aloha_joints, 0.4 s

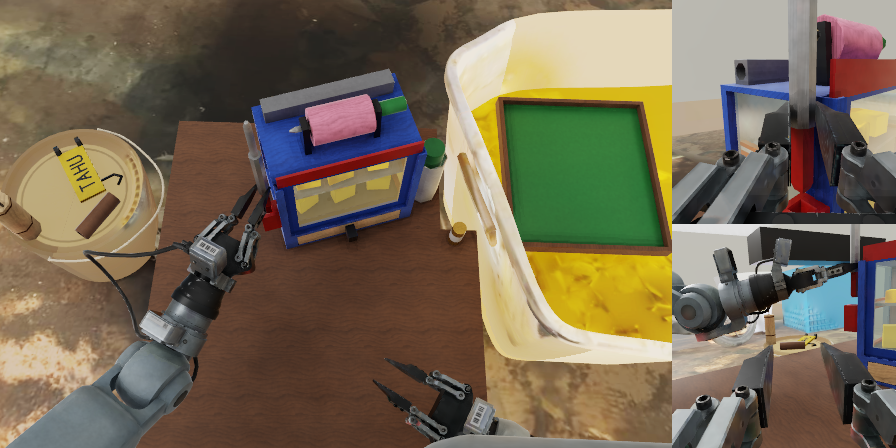R joints -98 56 8 107 17 37 -33, 231 15 139, 48 87 14, 87 -48 0, 33. L joints 80 -34 -4 -106 -37 -40 -7, 468 200 216, 87 -44 20, -45 -89 -1, 16. Camera 94 79 969, 40 1 -92, 4 -100 0
[1.400, -0.586, -0.063, -1.844, -0.649, -0.690, -0.124, 0.16, -1.714, 0.983, 0.147, 1.864, 0.304, 0.647, -0.576, 0.33]

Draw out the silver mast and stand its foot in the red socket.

[1.427, -0.672, -0.119, -1.792, -0.626, -0.682, -0.044, 0.00, -1.714, 0.983, 0.147, 1.864, 0.304, 0.647, -0.576, 0.34]
